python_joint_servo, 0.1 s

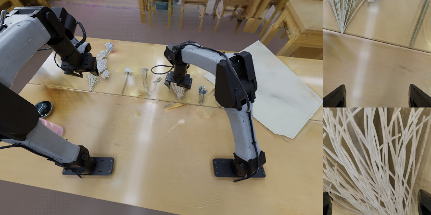R joints 31 137 114 -67 1 45, 397 -77 26, 0 -2 -100, -25 -97 1, 87. L joints 1 99 94 -76 -1 -4, 351 321 188, 16 2 -99, 10 -100 0, 66. Camera -32 2 617, 46 1 -89, 1 -100 -1
right.servo_j([0.536, 2.388, 1.989, -1.175, 0.015, 0.792])
right.gripper.move(0.087)
left.servo_j([0.021, 1.730, 1.641, -1.319, -0.015, -0.073])
left.gripper.move(0.066)

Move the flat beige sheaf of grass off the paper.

right.servo_j([0.555, 2.357, 1.918, -1.118, 0.056, 0.826])
right.gripper.move(0.084)
